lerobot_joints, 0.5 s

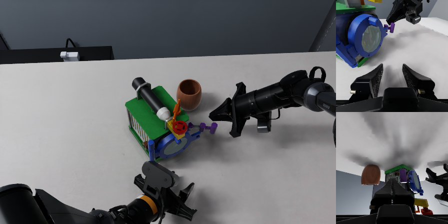R joints 6 123 -78 61 56 68, 430 -140 83, 20 71 -68, -95 30 4, 0. L joints -64 115 -35 -13 -45 -6, 272 -32 33, 63 -60 -50, -63 -77 12, 51. Camera -8 16 719, 59 -4 -81, -6 -100 0
{"right_j1.pos": 6.5, "right_j2.pos": 122.8, "right_j3.pos": -78.1, "right_j4.pos": 60.8, "right_j5.pos": 56.3, "right_j6.pos": 68.2, "right_grip.pos": 0, "left_j1.pos": -63.7, "left_j2.pos": 115.0, "left_j3.pos": -34.7, "left_j4.pos": -12.9, "left_j5.pos": -44.6, "left_j6.pos": -5.6, "left_grip.pos": 51}

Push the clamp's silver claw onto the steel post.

{"right_j1.pos": 6.5, "right_j2.pos": 122.8, "right_j3.pos": -78.1, "right_j4.pos": 60.8, "right_j5.pos": 56.3, "right_j6.pos": 68.2, "right_grip.pos": 0, "left_j1.pos": -62.7, "left_j2.pos": 117.4, "left_j3.pos": -35.4, "left_j4.pos": -20.5, "left_j5.pos": -55.5, "left_j6.pos": 3.5, "left_grip.pos": 51}
